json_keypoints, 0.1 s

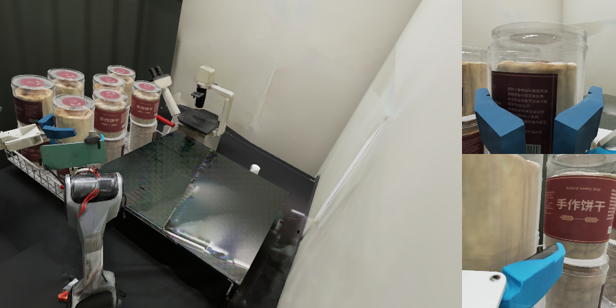R 299 130 240, 55 83 11, 83 -56 1, 120. L 276 144 304, 86 -42 30, -45 -89 3, 119. Camera -252 -529 800, 84 21 -51, 39 -87 29
{"right": {"points": [232.7, 30.3, 227.6, 240.6, 168.5, 239.7, 357.0, 90.8, 241.2]}, "left": {"points": [173.1, 194.2, 268.3, 244.6, 81.6, 306.3, 307.1, 205.9, 302.2]}}

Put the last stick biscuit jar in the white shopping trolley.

{"right": {"points": [219.0, 15.0, 227.9, 225.8, 153.7, 234.9, 343.2, 77.1, 234.8]}, "left": {"points": [159.6, 202.6, 283.5, 227.6, 88.5, 324.3, 291.7, 213.2, 325.2]}}
